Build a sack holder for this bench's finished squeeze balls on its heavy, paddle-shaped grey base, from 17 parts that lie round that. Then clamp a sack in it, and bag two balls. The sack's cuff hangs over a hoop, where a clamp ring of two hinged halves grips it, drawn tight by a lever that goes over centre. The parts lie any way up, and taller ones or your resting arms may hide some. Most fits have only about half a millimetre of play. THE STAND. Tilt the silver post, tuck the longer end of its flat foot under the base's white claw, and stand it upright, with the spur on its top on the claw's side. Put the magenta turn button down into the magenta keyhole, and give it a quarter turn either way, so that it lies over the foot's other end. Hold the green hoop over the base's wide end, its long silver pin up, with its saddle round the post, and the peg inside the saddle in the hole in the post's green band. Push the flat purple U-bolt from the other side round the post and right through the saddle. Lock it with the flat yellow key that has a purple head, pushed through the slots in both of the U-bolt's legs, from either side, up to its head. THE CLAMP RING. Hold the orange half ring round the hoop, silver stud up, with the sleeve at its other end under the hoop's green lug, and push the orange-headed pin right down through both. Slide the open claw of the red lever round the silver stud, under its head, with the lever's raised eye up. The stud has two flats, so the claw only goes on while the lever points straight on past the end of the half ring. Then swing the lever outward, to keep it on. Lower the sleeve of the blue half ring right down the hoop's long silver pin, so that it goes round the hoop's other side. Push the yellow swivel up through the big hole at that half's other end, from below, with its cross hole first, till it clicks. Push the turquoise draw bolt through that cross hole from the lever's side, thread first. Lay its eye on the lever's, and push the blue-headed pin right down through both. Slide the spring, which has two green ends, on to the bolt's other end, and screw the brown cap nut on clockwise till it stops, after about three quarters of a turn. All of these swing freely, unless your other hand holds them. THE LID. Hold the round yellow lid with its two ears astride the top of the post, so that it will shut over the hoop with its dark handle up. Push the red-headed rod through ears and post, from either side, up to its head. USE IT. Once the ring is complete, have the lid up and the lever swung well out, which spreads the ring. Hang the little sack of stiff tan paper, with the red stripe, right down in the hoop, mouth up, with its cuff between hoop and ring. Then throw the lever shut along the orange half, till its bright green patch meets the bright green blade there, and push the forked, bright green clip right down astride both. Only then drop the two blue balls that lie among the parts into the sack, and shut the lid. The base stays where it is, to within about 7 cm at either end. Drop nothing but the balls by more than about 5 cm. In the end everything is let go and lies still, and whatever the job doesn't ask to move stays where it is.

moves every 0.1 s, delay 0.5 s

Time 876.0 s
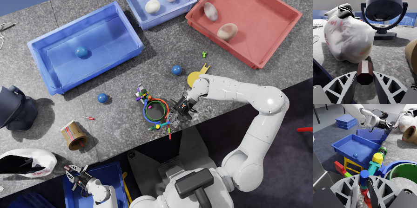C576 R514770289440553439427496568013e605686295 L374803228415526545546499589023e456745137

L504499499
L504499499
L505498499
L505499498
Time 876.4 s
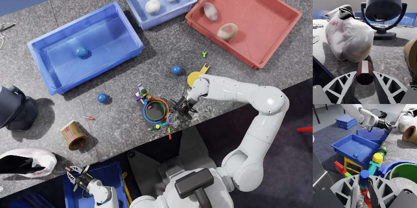C576 R514770289440553439427496568013e605686295 L375803227415526545546499589023e457744136

L504498498
L504498498
L504498499
L503499499
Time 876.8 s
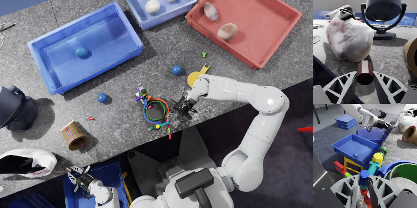C576 R514770289440553439427496568013e605686295 L377803227415526545546499589023e458743135

L502499499
hold
hold
hold
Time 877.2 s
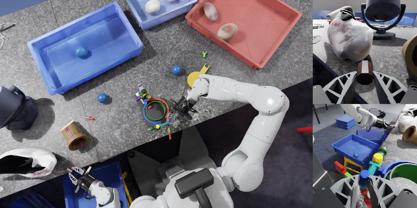C576 R514770289440553439427496568013e605686295 L378802226415526545546499589023e459742134

L501494510501502501490e497500502
L504478535505509504490e490501506
L511455569509520508490e480500512
L523432595513529513490e471499518
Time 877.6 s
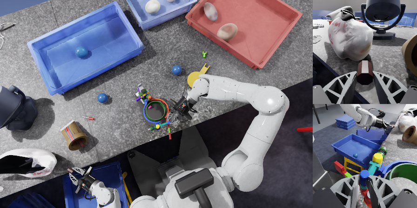C576 R514770289440553439427496568013e605686295 L379802226415526545547499589023e458742135

L541412607516536517490e464496524
L562399605516541521490e461491527
L584394593515544524490e460486530
L601398573513545527490e462480531
L612410549511545530490e465474530
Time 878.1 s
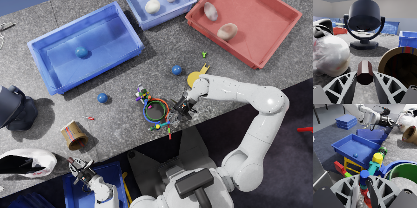C576 R514770289440553439427496568013e605686295 L384786250427511568568496573023e451741139

L613429525509543531490e469470528
L604451506506538531490e475468525
L589470492504532529490e481468520
L570484485502526525490e487472515
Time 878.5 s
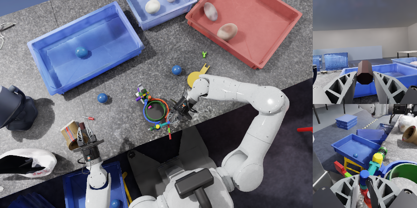C576 R514770289440553439427496568013e605686295 L417744289485477596597516519023e436736150

L549494485501519519490e492478510
L526497490501511512490e495487506
L510500496500504505490e498495503
L502500500
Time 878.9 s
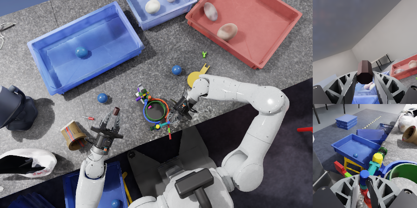C576 R514770289440553439427496568013e605686295 L461722293550477584577556470023e426725159

hold
hold
hold
L505500498500502502490e499498501
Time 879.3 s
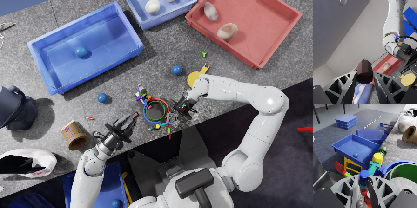C576 R514770289440553439427496568013e605686295 L474721289567487573559569458023e423718163

L517502491500507508490e498490504
L532506482500514517490e496480507
L541514471499521525490e495469510
L539523461498524531490e497460510
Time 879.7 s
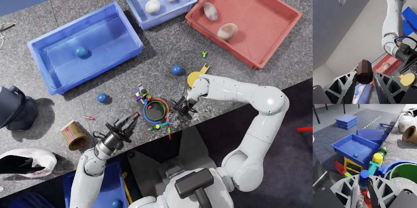C576 R514770289440553439427496568013e605686295 L474721289568487573558569458023e423716163

L527532453497526538490e502452507
L510540448495525542490e507448504
L489543447494523545490e514447500
L468540448493521546490e520448496
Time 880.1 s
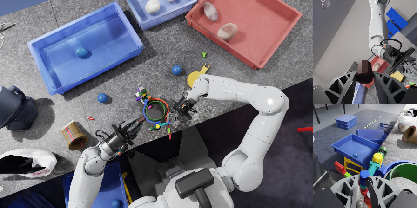C576 R514770289440553439427496568013e605686295 L484723283579501562539578450023e422710165

L450532452492518545490e525452492
L439521456492514543490e528457489
L438509462492510539490e529464486
L444500469493506532490e527472487
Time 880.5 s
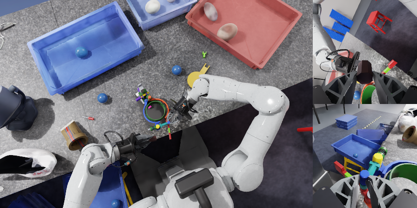C576 R514770289440553439427496568013e605686295 L492739263581551529472577442023e424692167

L456495477495504524490e522481489
L473495486497502514490e514490492
L490497494499500505490e506496496
L498499498
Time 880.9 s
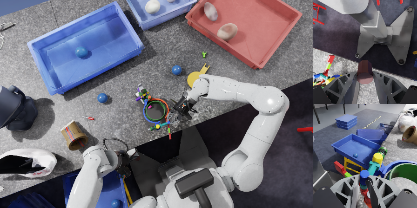C576 R514770289440553439427496568013e605686295 L470751243537593503421533449022e433673164

hold
hold
hold
L500500500e499501500
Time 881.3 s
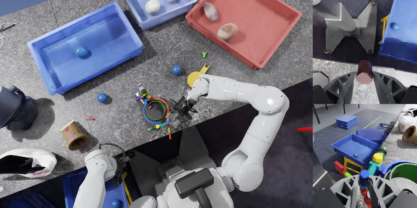C576 R514770289440553439427496568013e605686295 L455750235508600496412505452022e441666161

L500500503501496497490e498504498
L501500506503491494490e496508495
L500500509504486491490e494513493
L499499512504482488490e491517492
L498499514504478486490e489521492
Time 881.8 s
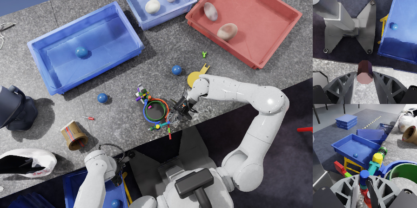C576 R514770289440553439427496568013e605686295 L454750234508600496413505452022e441666160

L498500515503476483490e488525491
L498501516501474480490e487528493
L497503517499473478490e486531494
L497504517497472476490e486535496
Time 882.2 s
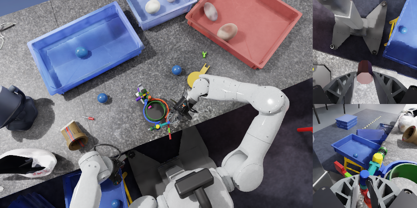C576 R514770289440553439427496568013e605686295 L455750238520598503424517437022e438671158

L499506517495472473490e485537499
L501509518492474471490e485538503
L503512518488477470490e484539509
L507514518484479469490e485539513
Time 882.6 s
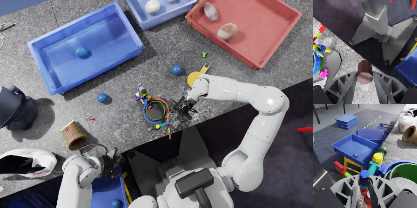C576 R514770289440553439427496568013e605686295 L455750244543589516460535415022e433682155

L511515518481482469490e486538517
L514516517479485469490e487536522
L517517517477488470490e489533526
L520518516474492471490e489530531
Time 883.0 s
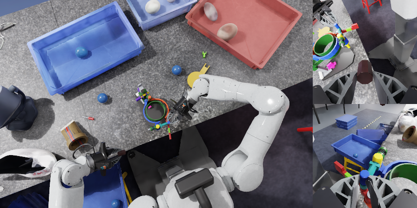C576 R514770289440553439427496568013e605686295 L456753252568568528510529405023e427697157

L522517515473495473490e491527534
L522516515472498476490e493522537
L522515514471500479490e494517539
L521515513471502482490e496512540
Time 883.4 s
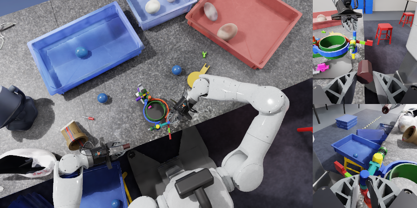C576 R514770289440553439427496568013e605686295 L461758258584545530536494407023e422710164

L518514512472503485490e498508539
L515513512473503488490e499505538
L513512512474503491490e501502535
L510511511476503493490e502499533
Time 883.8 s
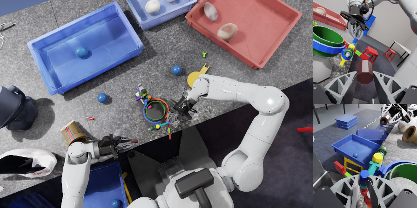C576 R514770289440553439427496568013e605686295 L472765265596518521528440425023e419721179

L507509511478502495490e503497531
L504509510480502498490e503495527
L502508509483502499490e504495524
L501506509486501499490e504495521
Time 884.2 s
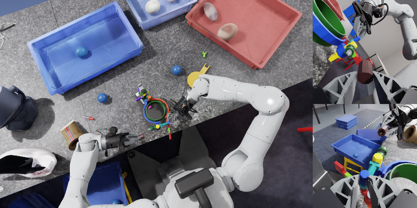C576 R514770289440553439427496568013e605686295 L479769270599505513510411455023e418723194

L500505507489501500490e503495516
L500503505493501500490e502496512
L500502504496500500490e501498507
L500501502e501499502
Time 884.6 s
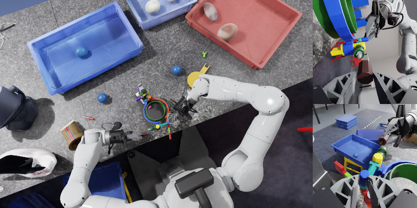C576 R514770289440553439427496568013e605686295 L481772274600503509504402483023e419722205

hold
hold
hold
hold
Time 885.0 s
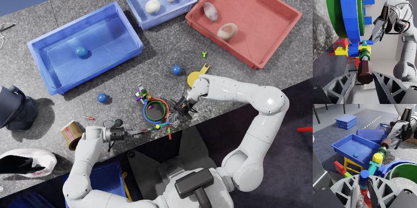C576 R514770289440553439427496568013e605686295 L482773277600503508503400494023e420721211

L501499501
L502499502501499501490
L502499502
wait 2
L502500500
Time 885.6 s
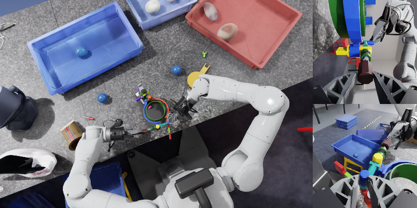C576 R514770289440553439427496568013e605686295 L481774277600503508504400495023e420721211

L503500501
L504500501
L504500501
L505500501e501494505
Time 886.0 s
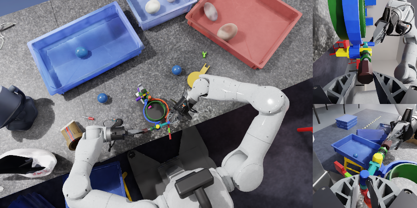C576 R514770289440553439427496568013e605686295 L482774277600504509505400495023e420721211

L505500501e501494506
L503501499
L502501499
hold
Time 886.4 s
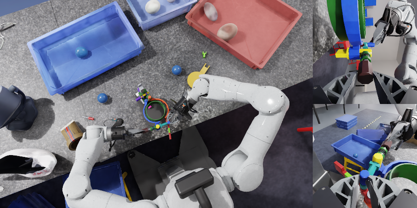C576 R514770289440553439427496568013e605686295 L483773278599504509505400494023e420720211

hold
hold
hold
L501500499504500501490
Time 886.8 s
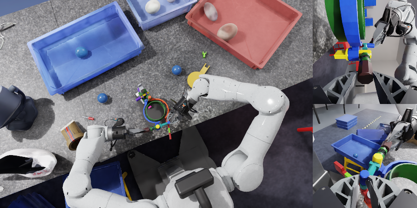C576 R514770289440553439427496568013e605686295 L484773278599504509505400494023e420719212

L501500499508500503490
L501501499509500503490
L501501499510501503490
L501501499514501505490
L501500500517500507490
L501499500518500507490
L501499501519501507490
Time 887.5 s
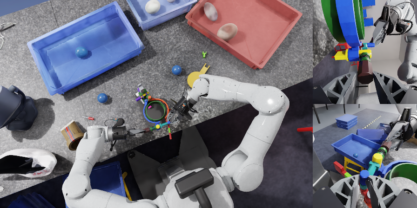C576 R514770289441553439427496568013e605686295 L484774278599506510508401485023e420719211

L501500501519501507490
L500500501519500507490
L500500500519500507490
L500500500518500507490
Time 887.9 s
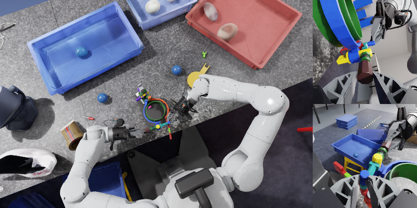C576 R514770289441553439427496568013e605686295 L484774278599512512516409463023e419718208

L500500501518501507490
L500500501519501507490
L500499501519500506490
L500500500518500506490
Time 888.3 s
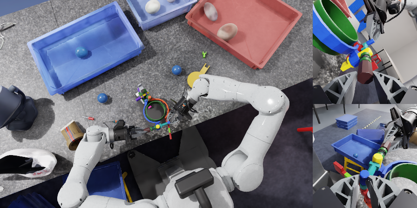C576 R514770289441553439427496568013e605686295 L485774278597519515524425438023e418717204

L500500500518500507490
L501499500519500507490
L501499500519500507490
L501499500518501507490
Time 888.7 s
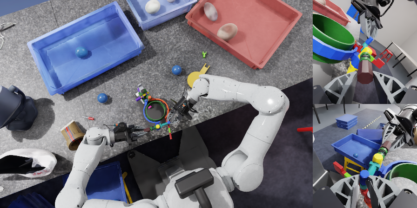C576 R514770289441553439427496568013e605686295 L485774279595523521530448420023e417716199

L501499500518501507490
L500499501518500506490
L501499500518500506490
L501500500519500507490
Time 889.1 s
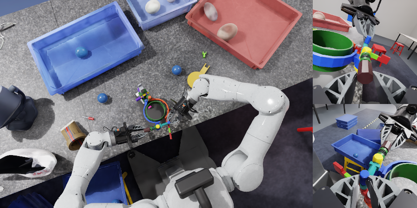C576 R514770289441553439427496568013e605686295 L485775279593526527534472410023e417715195

L501500500519501507490
L501499500518501506490
L500499500518500506490
L500500500518500506490
